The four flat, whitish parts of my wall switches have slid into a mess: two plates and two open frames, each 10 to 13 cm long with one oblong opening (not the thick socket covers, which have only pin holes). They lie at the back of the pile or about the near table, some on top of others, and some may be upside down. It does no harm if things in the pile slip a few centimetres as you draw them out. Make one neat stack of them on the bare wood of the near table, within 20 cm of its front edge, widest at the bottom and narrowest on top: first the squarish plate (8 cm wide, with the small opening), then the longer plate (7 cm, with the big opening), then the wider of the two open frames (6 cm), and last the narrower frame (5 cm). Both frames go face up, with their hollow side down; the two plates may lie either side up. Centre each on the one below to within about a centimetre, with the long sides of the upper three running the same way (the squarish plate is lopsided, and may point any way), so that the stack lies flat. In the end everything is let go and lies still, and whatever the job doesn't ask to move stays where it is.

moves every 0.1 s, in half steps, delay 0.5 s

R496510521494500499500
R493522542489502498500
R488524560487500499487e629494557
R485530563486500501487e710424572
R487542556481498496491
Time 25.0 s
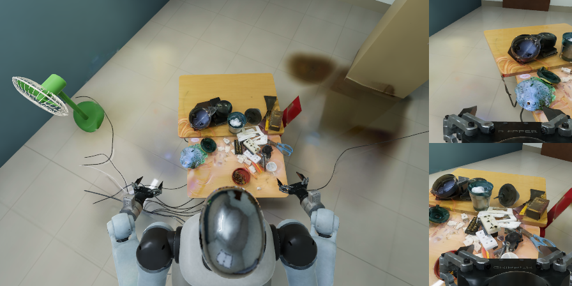C567 R591776328476557578596500529104e586739182 L427779325520558579597499476104e444742180

R490536531485498495500
R492528539487498497491e594456588
R488534552484500499491e601452620
R495534564485500495493
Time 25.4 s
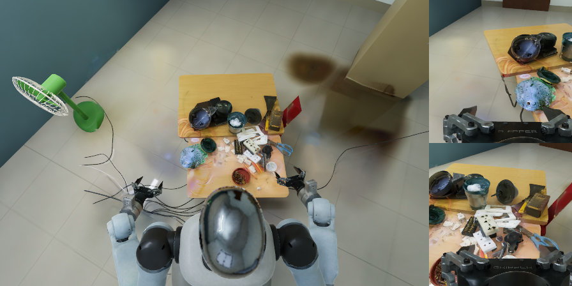C567 R589779338477562575596503527097e601739191 L427779325520558579597499476104e444742180

R497524542489500498500
R497522544489500498491e540472594
R493532555485502497491e544466620
R498532568485500495494
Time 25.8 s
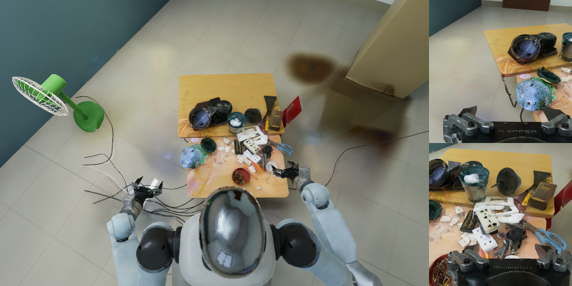C567 R586786347477571567596505527087e630727209 L427779325520558579597499476104e444742180

R498520547491500498500
R500518549491502498491e510480584
R493530555485502497491e509470611
R503528573485502495494
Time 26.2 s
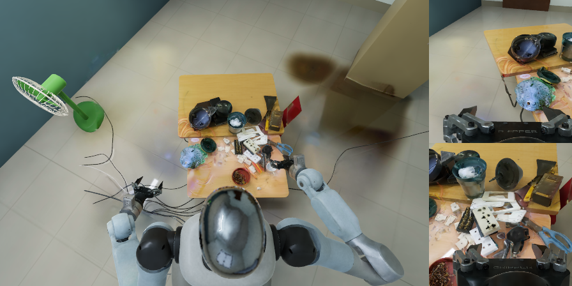C567 R584792357478577560596507526078e642721231 L427779325520558579597499476104e444742180

R503516553491500496500
R503518553491502496491
R495530554485502499491
R497530570485502497493
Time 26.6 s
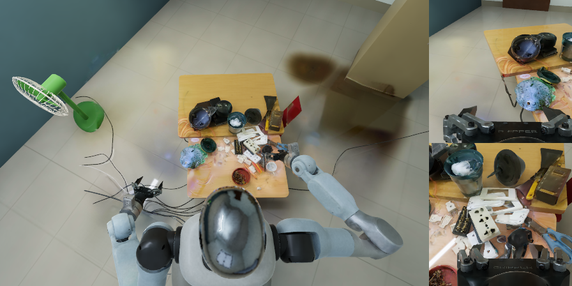C567 R582797367479583552596509525069e646718252 L427779325520558579597499476104e444742180

R505518552491502496500
R503518551491502496491
R497530554485502497491e462454598
R496528566485500497494e450448609
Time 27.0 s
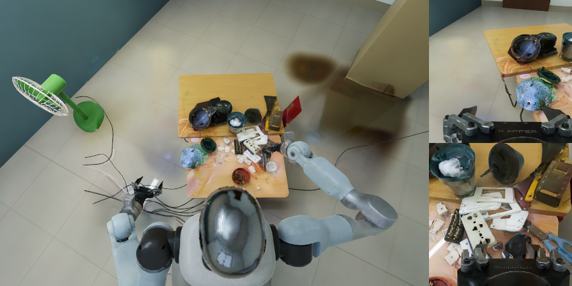C567 R580803377480588544597511523061e645713271 L427779325520558579597499476104e444742180

R511516553491502496500
R515514544493504495491
R506520536491502498491
R501514535493500497493e455466559
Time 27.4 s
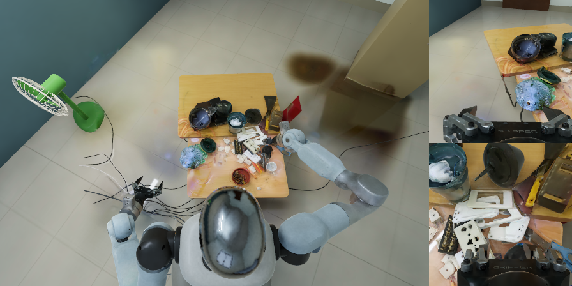C567 R578808387481592535597512521052e640708288 L427779325520558579597499476104e444742180

R508510529493502497500e461468547
R509508525495502497500
R507508521
R503508514496500499500
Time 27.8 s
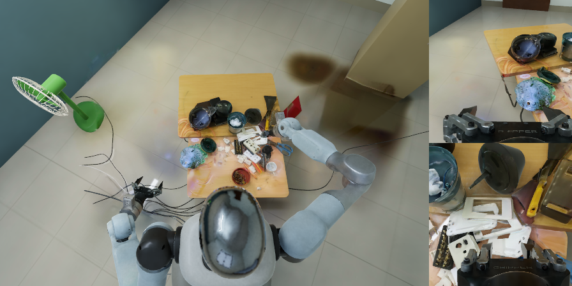C567 R577812397482594528597513520044e631701304 L427779325520558579597499476104e444742180

R502508510e471476529
R505504515
R507504515497502497500
R502506510
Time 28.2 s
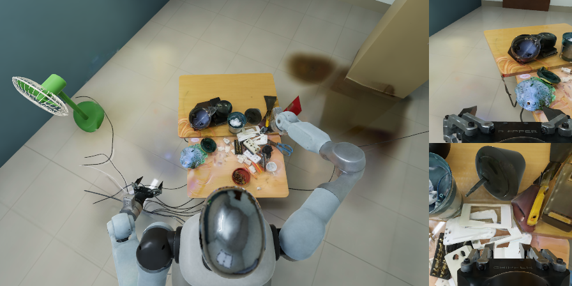C567 R576814402483595525597513519039e624696313 L427779325520558579597499476104e444742180

R500504508e476476521
R505502503e483476514
R509498502
R504498501
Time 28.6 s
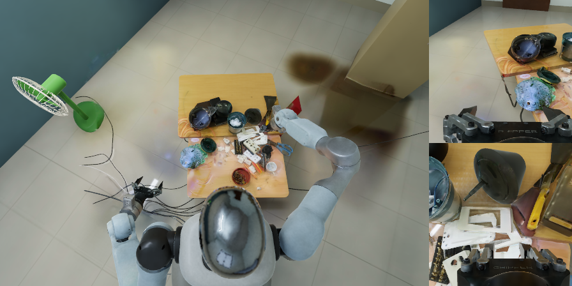C567 R576816404483596522597513518039e620693317 L427779325520558579597499476104e444742180

R502500502
hold
R501504504
R499508506
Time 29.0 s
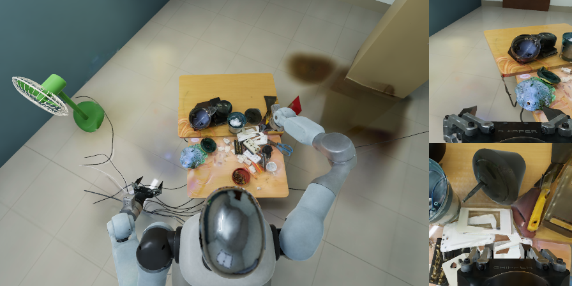C567 R576816405484596521598513518039e616691320 L427779325520558579597499476104e444742180

R497510507
R497510507e474482520
R497510507e468478523
R504506509
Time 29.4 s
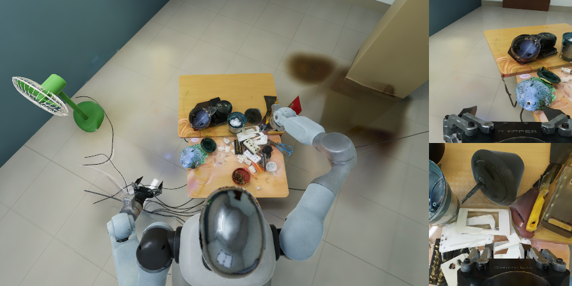C567 R576816406484596521598512518039e616691321 L427779325520558579597499476104e444742180

R504506511
R500508508
R497510505e473490516
R497510507e467488519
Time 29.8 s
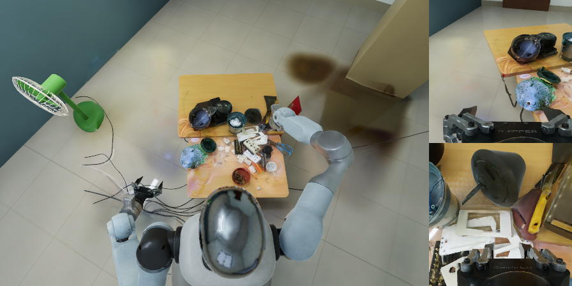C567 R575818407483596521598513518039e613690323 L427779325520558579597499476104e444742180

R502506510
R502506512
R498510509
R495512507e472498514
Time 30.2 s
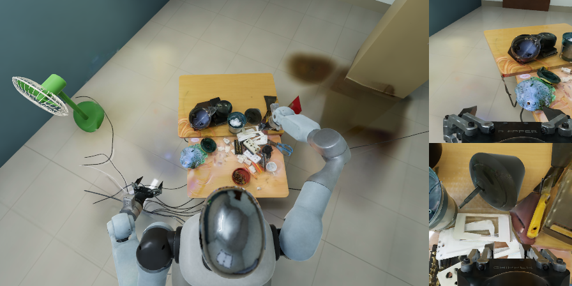C567 R575820409483596521598513517039e610690325 L427779325520558579597499476104e444742180

R497510507e470494514
R502506510
R502506510
R497510507
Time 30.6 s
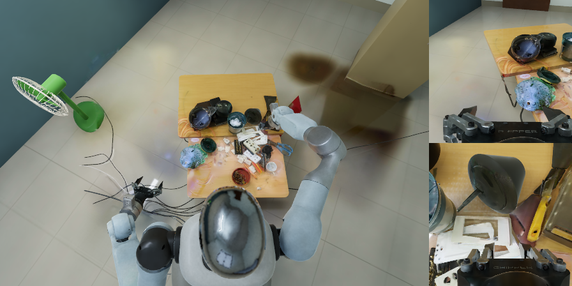C567 R575821411484596522598512518039e605689327 L427779325520558579597499476104e444742180

R497512505e476504511
R497510507e472500512
R502506508
R502506508
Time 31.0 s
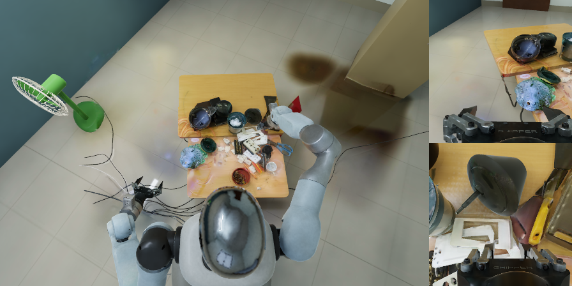C567 R575823412484596522598512518039e601689330 L427779325520558579597499476104e444742180

R499510504
R496514501
R497512503e477506509
R497510503e475502509
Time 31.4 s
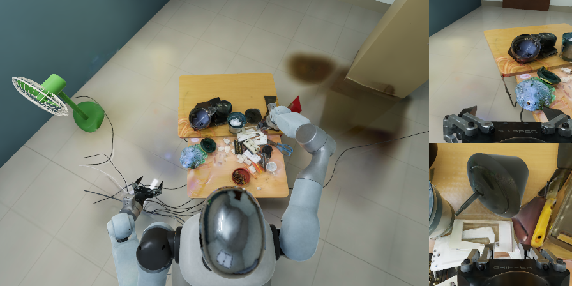C567 R574825413484596521598513518039e597690331 L427779325520558579597499476104e444742180

R499510504
R501510504
R498514500
R496514501
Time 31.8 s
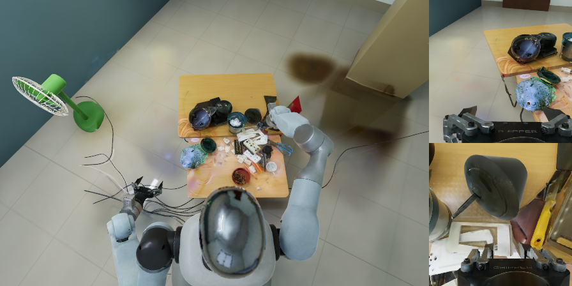C567 R574826414484596521598513517039e595691332 L427779325520558579597499476104e444742180

R496508501
R498504500
R498500500e489498504
Re489496504
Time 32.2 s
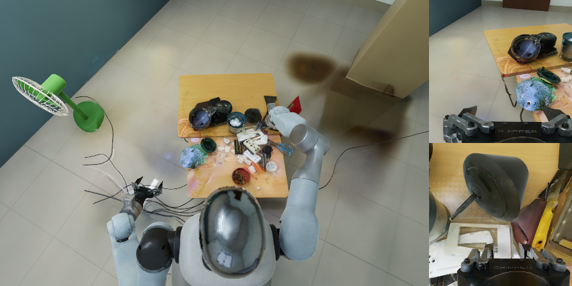C567 R574828415484596521598512518039e592692333 L427779325520558579597499476104e444742180

hold
hold
hold
hold
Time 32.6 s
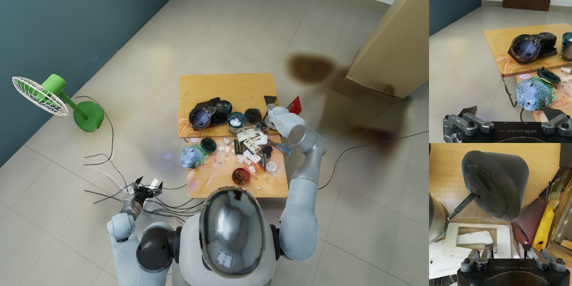C567 R573830415484596521598512518039e592694333 L427779325520558579597499476104e444742180

hold
hold
hold
hold
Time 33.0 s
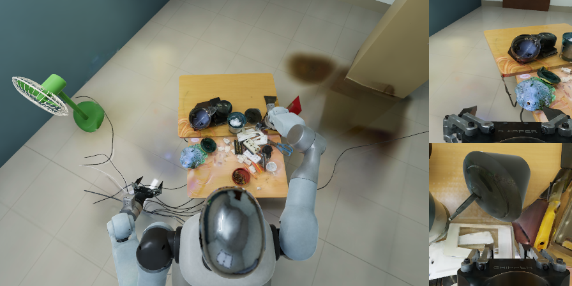C567 R573830415484596521598512518039e591693333 L427779325520558579597499476104e444742180

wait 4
R498502500500500500493
R498504500500500500493
R500504500500500500477
R502502500500500500481
R502500502500500500487
R502500502500500500489
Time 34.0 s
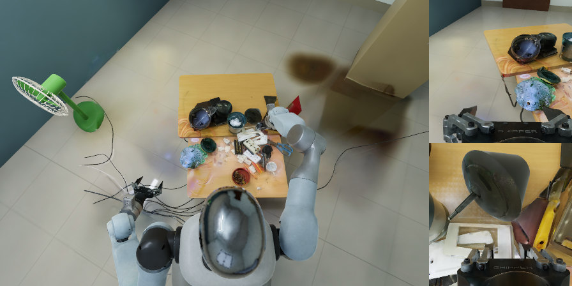C567 R573830415484596521598512518039e590693334 L427779325520558579597499476104e444742180

R504500501500500500489
R502502498500500500489
hold
hold
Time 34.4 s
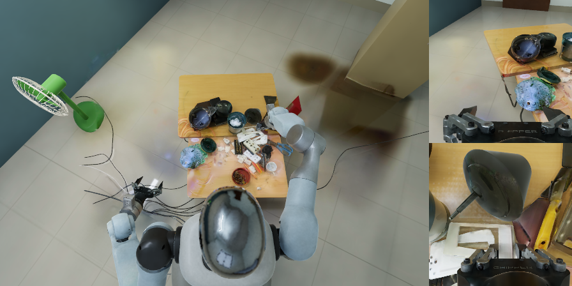C567 R573830415484596521598513518027e590694334 L427779325520558579597499476104e444742180

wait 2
R507492496
R514484491
R527462482
R535444474
R543426462
R543416454
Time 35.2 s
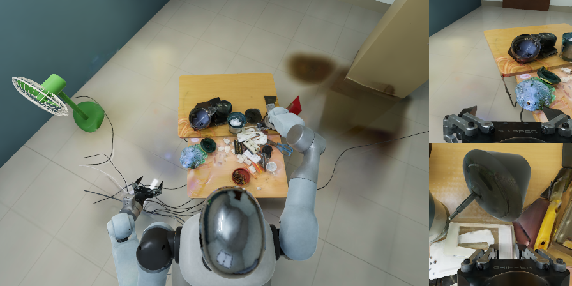C567 R573830415484596521598513518027e591693333 L427779325520558579597499476104e444742180

R530442440502498502490
R516474431507496503490
R511496416505496503490
R505498446
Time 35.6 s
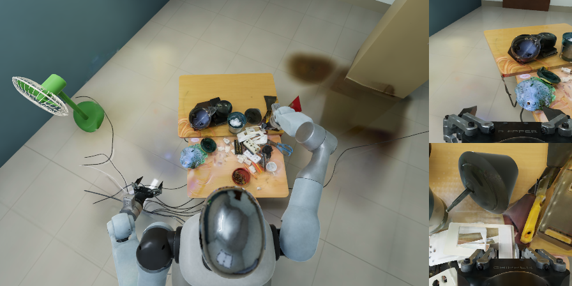C567 R580821411484596522598512518027e598684331 L427779325520558579597499476104e444742180

R502498451503496503490
R506496443507496505490
R516502421505498503490
R505502446
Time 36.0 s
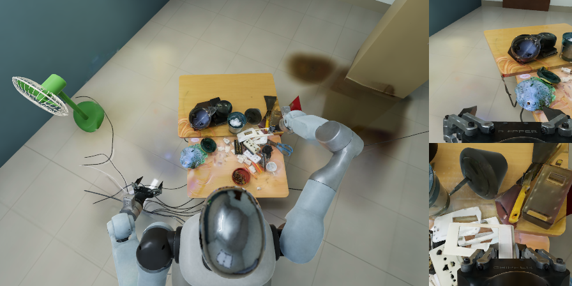C567 R587812400483595525597512519027e609670323 L427779325520558579597499476104e444742180

R502498451505496503490e539496463
R508496443509496502490e552498448
R512502422505498505490
R499500449503496503490
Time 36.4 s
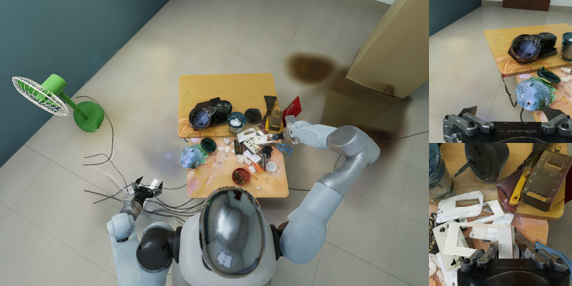C567 R590811388481594529597513522027e617666316 L427779325520558579597499476104e444742180

R504502452505498503490
R508502443507496505490
R514510421505498503490
R504504452e533510454
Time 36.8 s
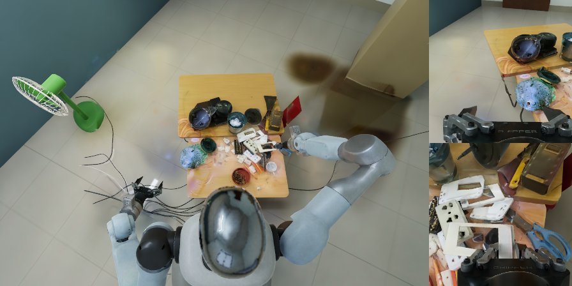C567 R592811377479592532596513525027e626664308 L427779325520558579597499476104e444742180

R503506454505498503490e535516452
R507510447509496504490
R513522426505496503490
R506514452
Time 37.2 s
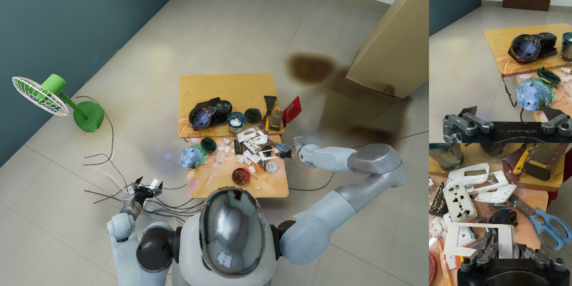C567 R595812365477590536595514527027e632664299 L427779325520558579597499476104e444742180

R505514458505500503490e530524449
R508518449509498502490e538536429
R512526432505500503490
R505516456
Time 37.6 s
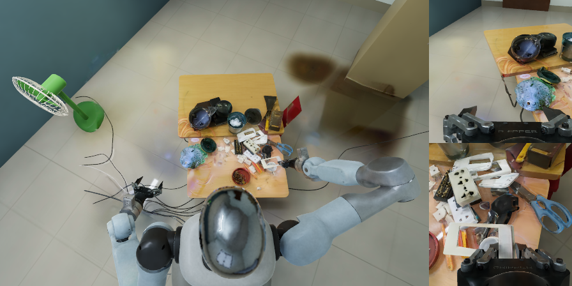C567 R597814354474588539594514530027e639667289 L427779325520558579597499476104e444742180

R506512468503498503490
R504510471505496503490e519526447
R509514465e520528441
R506508478502502502490
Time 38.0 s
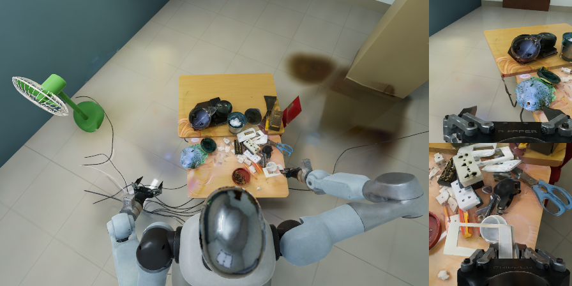C567 R599818343473586542594514532027e645672279 L427779325520558579597499476104e444742180

R503504485
R503506483502498502490
R502504489
R504504491
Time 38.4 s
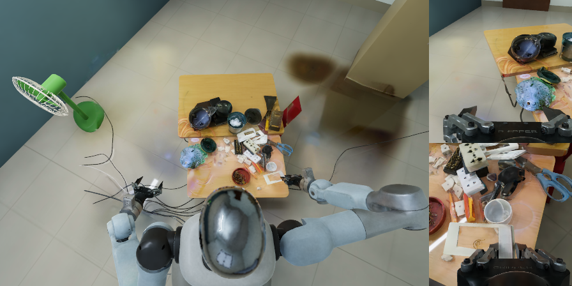C567 R600821335470585543593515534027e648676271 L427779325520558579597499476104e444742180

R504504491
R504504491502500500490
R504504491
R503502493
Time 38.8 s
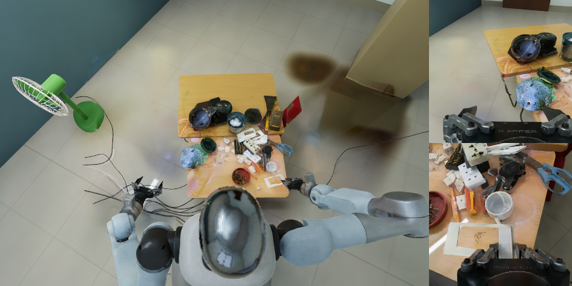C567 R601823332469584544592515535027e649678267 L427779325520558579597499476104e444742180

hold
hold
hold
hold
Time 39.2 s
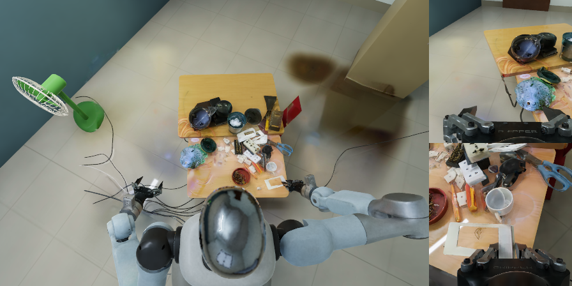C567 R601824329469584545592515535027e650678266 L427779325520558579597499476104e444742180

R500514498
R501530494
R508540490
R508538490
R506534491
R505528493
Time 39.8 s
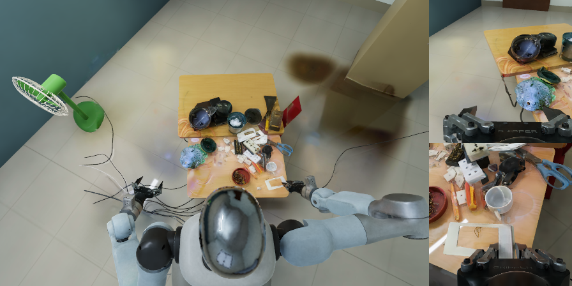C567 R601824329469584545592515536027e650679266 L427779325520558579597499476104e444742180

R505522495
R503512497e497510507
R504510499
R504512501
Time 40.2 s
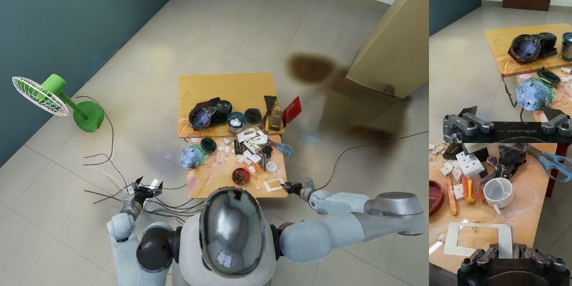C567 R601831328469583546592515535027e649683269 L427779325520558579597499476104e444742180

R504514499
R502514500
R502512500
R502508502500500500515
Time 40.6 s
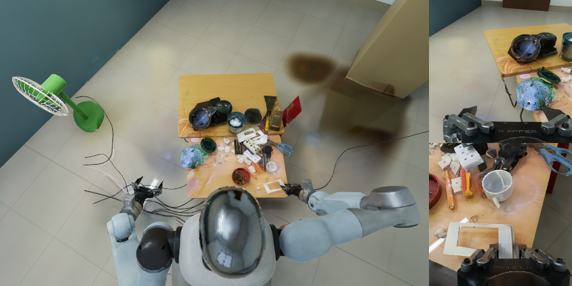C567 R602834327469584545592515535027e648685274 L427779325520558579597499476104e444742180

R504504501500500500515
R502500502500500500512
hold
hold
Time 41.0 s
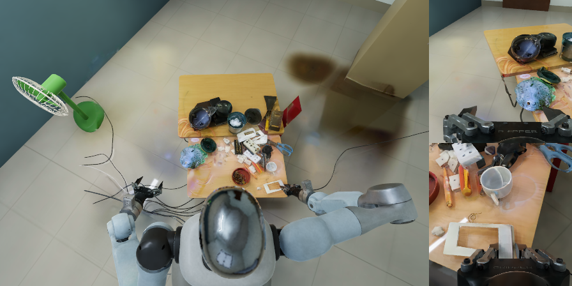C567 R602836327469584545592515535027e647686277 L427779325520558579597499476104e444742180

hold
hold
hold
hold
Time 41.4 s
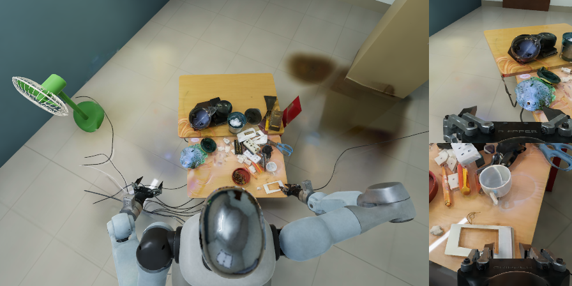C567 R602837327469584545592515535040e647687276 L427779325520558579597499476104e444742180

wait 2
R502476498
R503454495
R502430498
R489438506e516542294
R483416526505506503500
R469424545503500497505
R459446558503502497505
R447464558501498496500
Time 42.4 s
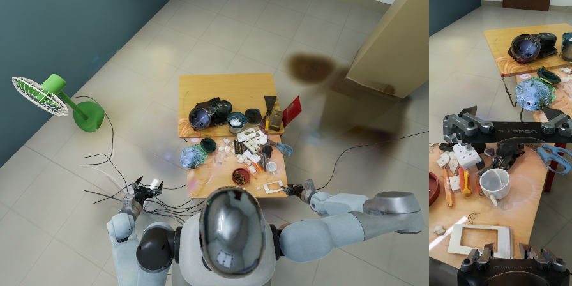C567 R604832325470585544592514536040e649685265 L427779325520558579597499476104e444742180

R468480533e507476562
R465490530497498497500e505464591
R460496541495500495500
R444492555497496495500
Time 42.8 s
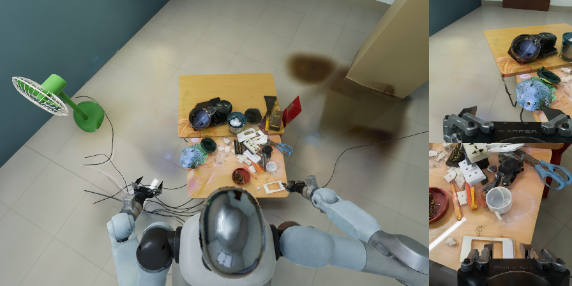C567 R601819329472585544593513534043e650692235 L427779325520558579597499476104e444742180

R466496534e486468597
R467496536499498494507e479468594
R467496546498500492507
R451490559499498494505
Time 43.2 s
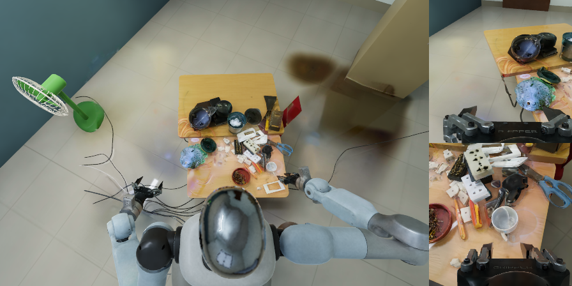C567 R594815338475586544594511533045e651687251 L427779325520558579597499476104e444742180

R471496537
R471496539499500494500
R464498544496502493500
R449490560499498494500e466504569
